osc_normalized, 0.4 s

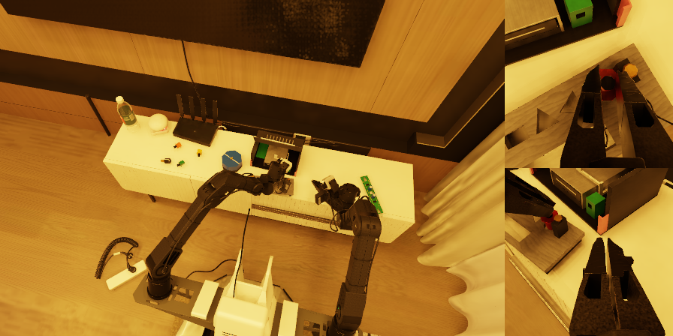R 472 -159 125, 65 69 -31, 73 -69 -1, 0. L 496 -29 67, 68 -28 -68, -38 -92 -1, 9. Camera -202 -51 1320, 49 12 -86, 24 -97 1

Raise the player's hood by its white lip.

[0.000, 0.000, 0.000, 0.000, 0.000, 0.000, 1.00, -0.012, -0.009, 0.074, -0.004, -0.001, 0.000, 1.00]
